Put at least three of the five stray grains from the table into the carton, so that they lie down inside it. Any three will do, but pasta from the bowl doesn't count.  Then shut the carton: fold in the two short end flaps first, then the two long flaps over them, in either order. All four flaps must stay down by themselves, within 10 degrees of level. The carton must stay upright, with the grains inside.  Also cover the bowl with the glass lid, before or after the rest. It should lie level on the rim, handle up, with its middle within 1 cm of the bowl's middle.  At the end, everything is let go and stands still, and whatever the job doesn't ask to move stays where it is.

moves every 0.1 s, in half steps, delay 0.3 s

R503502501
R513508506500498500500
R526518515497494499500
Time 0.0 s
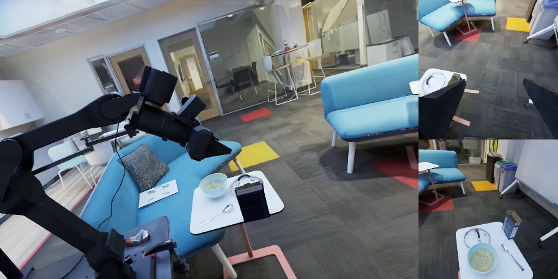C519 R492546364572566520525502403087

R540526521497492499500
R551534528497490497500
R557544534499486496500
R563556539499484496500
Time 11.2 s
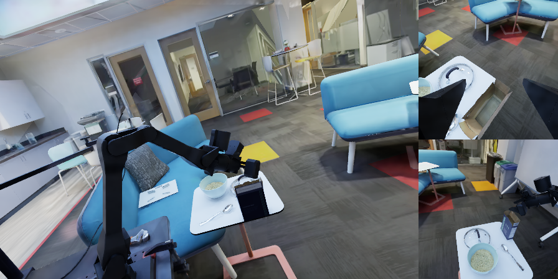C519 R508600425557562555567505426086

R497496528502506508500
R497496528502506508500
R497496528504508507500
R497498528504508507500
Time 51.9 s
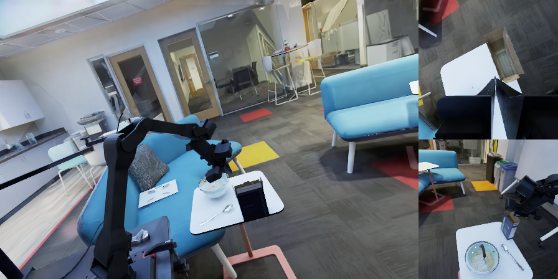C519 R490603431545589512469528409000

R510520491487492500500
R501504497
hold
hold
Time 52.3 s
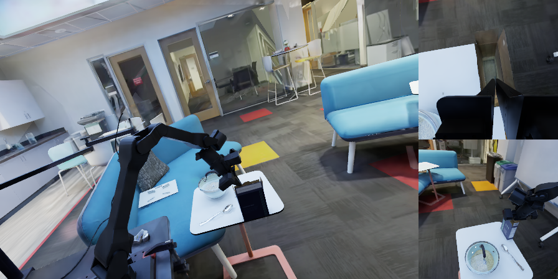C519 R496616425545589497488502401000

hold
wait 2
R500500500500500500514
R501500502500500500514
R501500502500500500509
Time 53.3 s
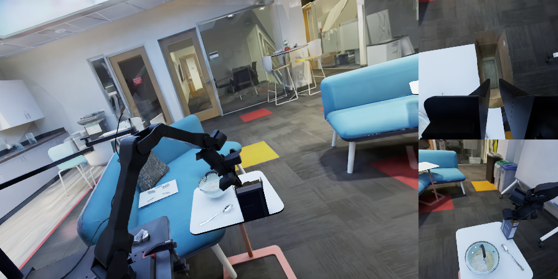C519 R496616425545589497488502401014

hold
hold
hold
hold
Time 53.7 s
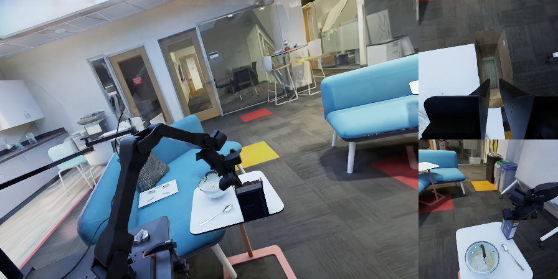C519 R496616425545589497488502401014

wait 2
R495486510504502499500
R483448537519508500500
R462404571534514502500
R444372587544520505500
R433364580545520509500
R433380559539518511500
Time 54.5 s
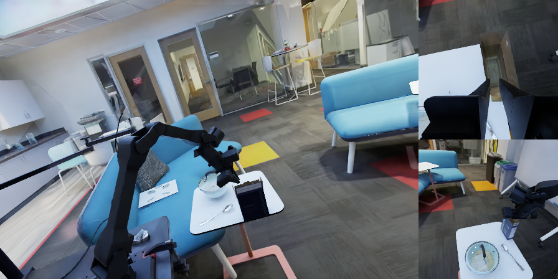C519 R494610429545589501485509402014

R453420536526512509500
R479468513509504503500
R496496501
hold
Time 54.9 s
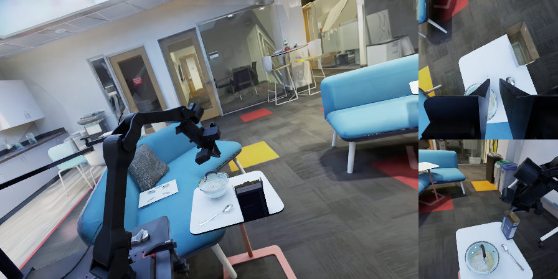C519 R483585444543588520470535411014

hold
hold
R502512508503502503500
R510550526507508510500
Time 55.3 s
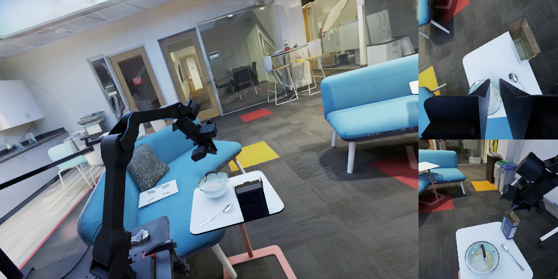C519 R481583445542588521469536412014

R520600548510512518500
R524646562515518527500
R521676560519522532500
R517694551517526534500
R508694539515524533500
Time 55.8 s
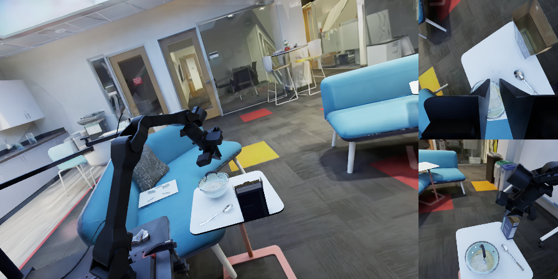C519 R484597451537590523461538416014

R504676524514522529500
R496640514512518524500
R498584507507512517500
R499532503502504508500
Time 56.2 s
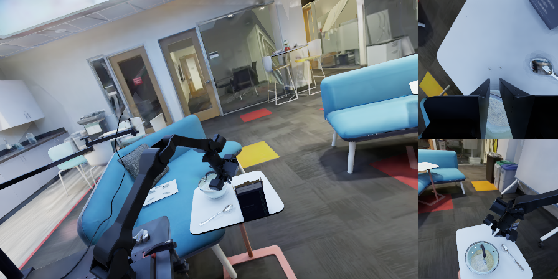C519 R486635459521594528439535429014

R499504503
hold
hold
hold
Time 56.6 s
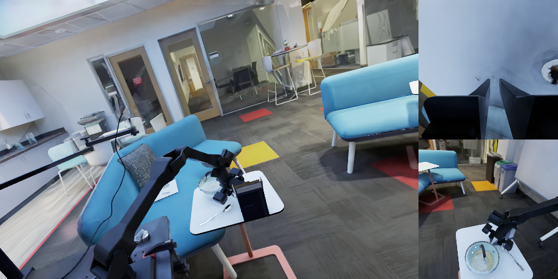C519 R486650459514594530430531436014

R507502508500500500486
R516502518502500499486
R522500522
R515510514
R506518506
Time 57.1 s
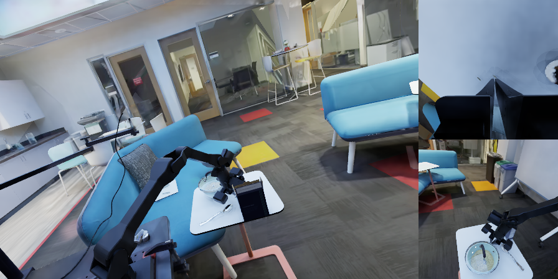C519 R487650460514594531430532436001

R501520504
R501514504
R492508496502506499500
R483504487501512497500
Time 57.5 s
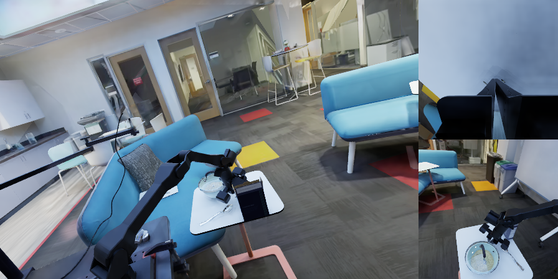C519 R489652462515594531430532436000

R476502483503514497500
R486498490502510499500
R488502489502506499500
R486500488502508499500
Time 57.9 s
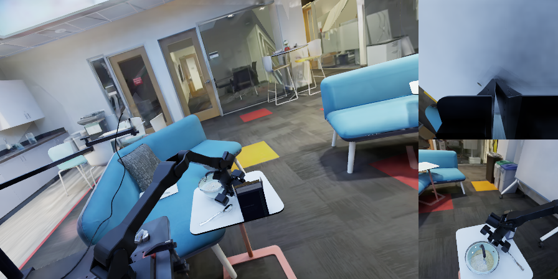C519 R487654461517594531428533439000

R481502485500506500500
R481500485
R482502483497500503500
R482500485
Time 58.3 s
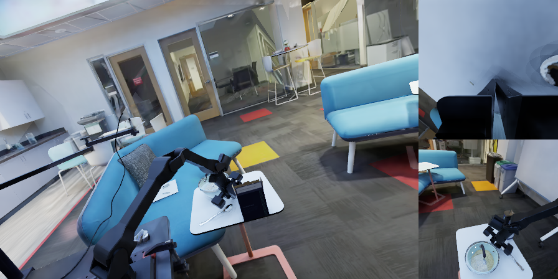C519 R484654458519593531425534444000

R489500491499500503500
R489502491
R489500491
R488500489
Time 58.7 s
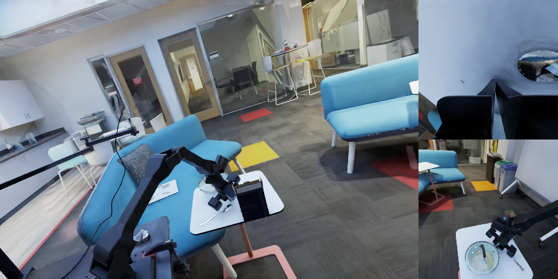C519 R480654455518594529424532443000

R489500493
R487500492
R489500491
R492500494
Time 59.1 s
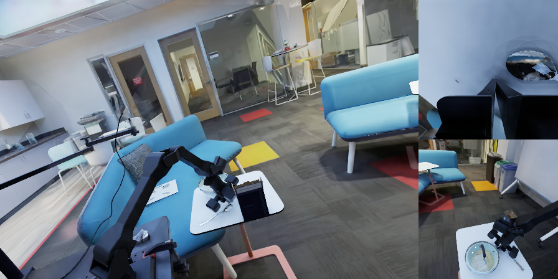C519 R478654454518594529424532443000

R497492497
R499482498
R493480492500500500514
R486482488500500500514
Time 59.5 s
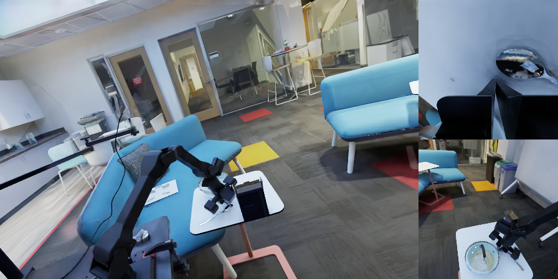C519 R476654452518594529424532443000

R486490488498500501512
R494494496
hold
hold
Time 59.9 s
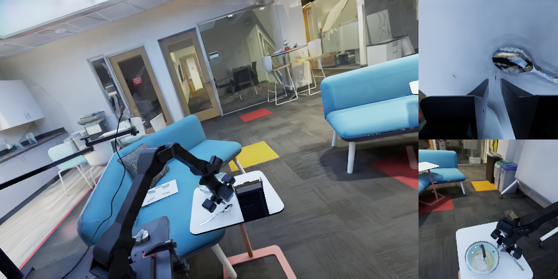C519 R474650451518594529424532443015

hold
R501500502501502502500
R504502505498504507500
R507504508492506513500
R506506511489510518500
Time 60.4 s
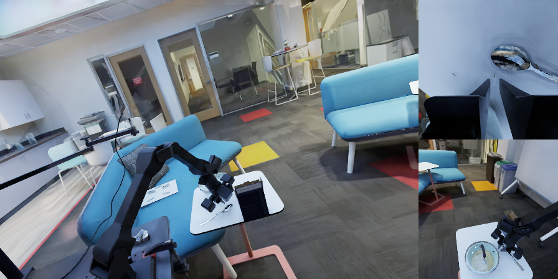C519 R474650451518594529424532443013

R503506510488512521500
R502502506486512523500
R500500500484512522500
R497498497485512519500
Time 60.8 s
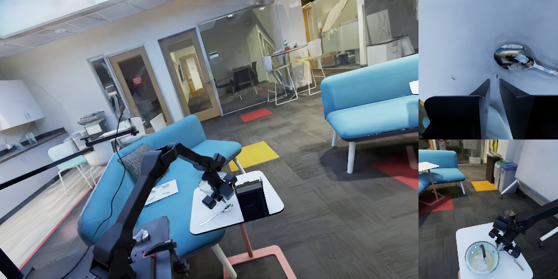C519 R475650452510597523419522446013

R496496495490510516500
R496496495495506510500
R499498498497504505500
hold
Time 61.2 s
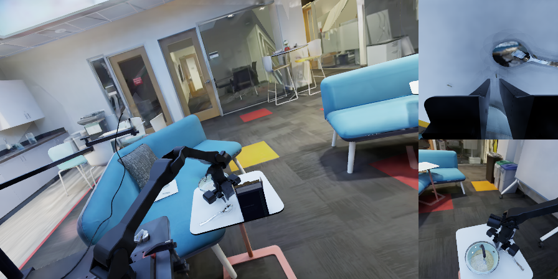C519 R475650452498599512413505451013

hold
hold
hold
R498508501
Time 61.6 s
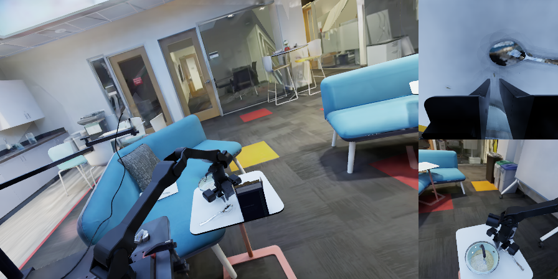C519 R475650452495599511412501453013

R500516500
R500518500
R500516500
R501510502
R501508502
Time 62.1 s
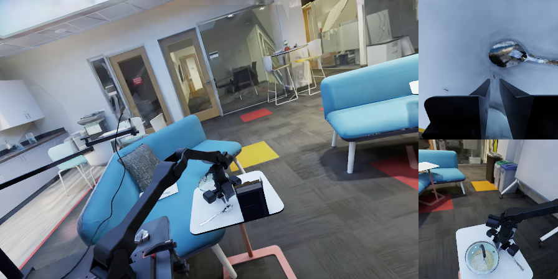C519 R475652452495599511412501453013

R501508502
R500508500
R502504499500500500495
R500502500500500500495
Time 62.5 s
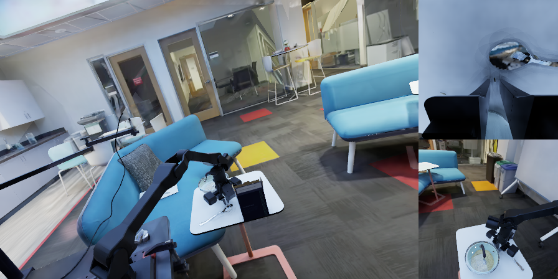C519 R475654452495599511412501453013

hold
hold
hold
hold
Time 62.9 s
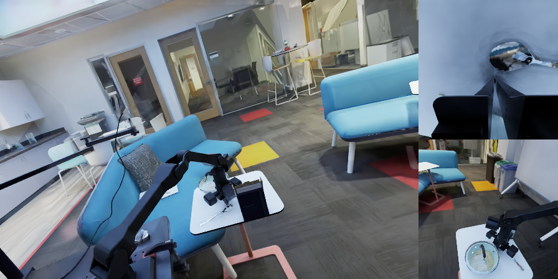C519 R475654452495599511412501453006

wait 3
R500500500500500500495
R500500500500500500495
R499488498
R499476498
R500468500
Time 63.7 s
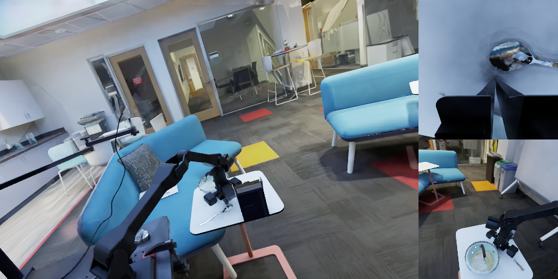C519 R475654452495599511412501453000

R502478499
R502490499
hold
hold
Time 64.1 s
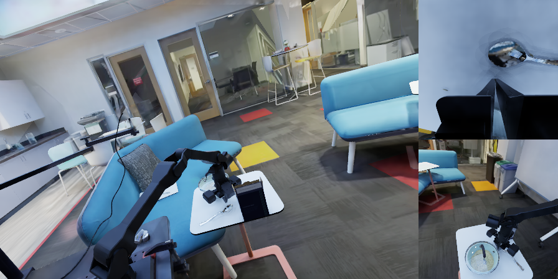C519 R475651452495599511412500453000

hold
R502478508503494497500
R506428519511482490500
R507368527518468484500
R501326529522460478500
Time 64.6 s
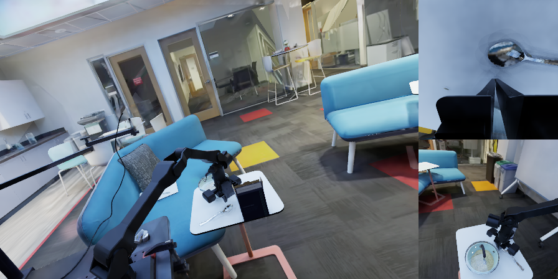C519 R475650452495599511412501453000

R494318521524458476500
R488346508520462477500
R490400501512474484500
R496460499504490492500
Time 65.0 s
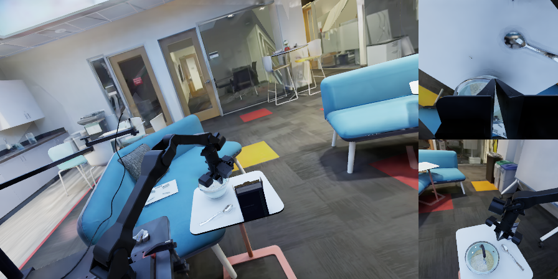C519 R476623457502597523425517436000

R497494499
hold
hold
hold
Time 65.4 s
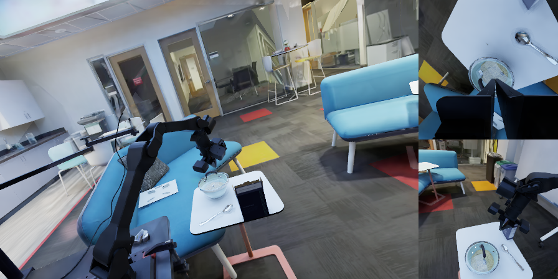C519 R475606458507595531437528428000

hold
R506502498499498498500
R517504494499494492500
R531508486498488482500
R547512476496482474500
R557514469493476466500
R565514460490474461500
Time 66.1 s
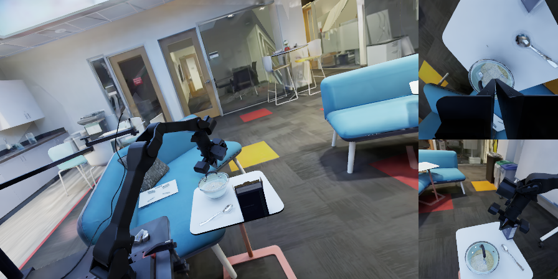C519 R476607457509595531440530426000

R569514453487474458500
R571512446482474456500
R568512438477474455500
R563510434476476457500
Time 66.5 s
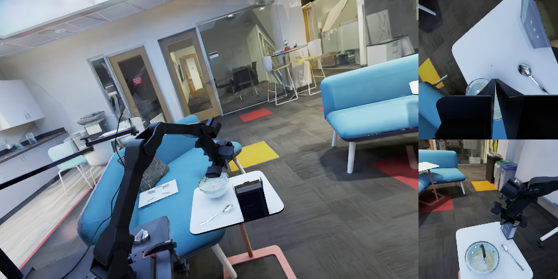C519 R488610451525592530462538416000

R556506432475478462500
R548502432474482464500
R539502437473486469500
R530500448476490476500
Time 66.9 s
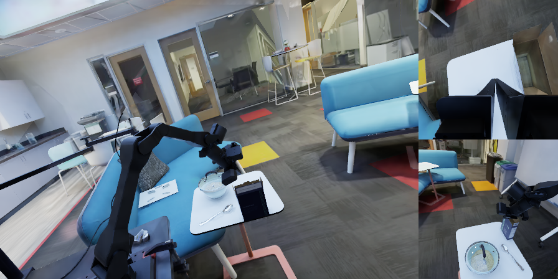C519 R500612438546585524489532406000

R519500460482492483500
R511500475488494489500
R505500490496498495500
R499498498
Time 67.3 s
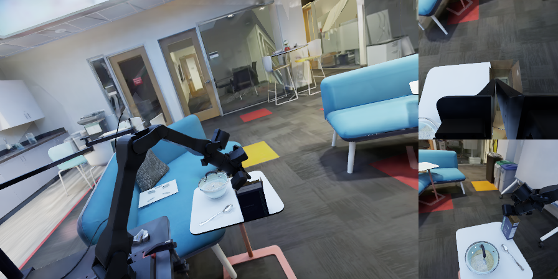C519 R507613428559579516503518402000

hold
hold
hold
hold
